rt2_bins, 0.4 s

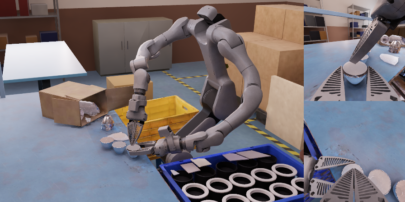R 528 264 74, 29 40 -87, 81 -58 0, 0. L 518 268 41, 79 -56 -25, -58 -82 0, 71. Camera 968 1747 857, -32 -88 -34, -94 34 0

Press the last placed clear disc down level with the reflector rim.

0 128 128 124 128 128 128 255 128 128 128 128 128 128 115
